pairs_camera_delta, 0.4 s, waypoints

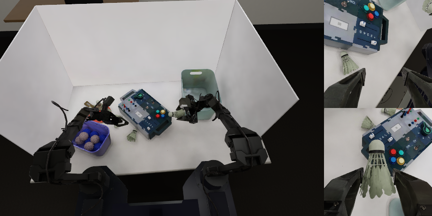R 90 35 950, -66 33 67, -6 -92 39, 51. L -207 76 927, 72 24 65, 65 13 -75, 59. Camera 1054, 0 -55 -83

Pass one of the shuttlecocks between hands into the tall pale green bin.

R: position x=+103 y=-113 z=+64 rotation rx=-4.6 ry=+24.6 rz=-12.8 grip=-23 | L: position x=-128 y=-57 z=+73 rotation rx=-5.0 ry=-18.2 rz=+11.5 grip=+1
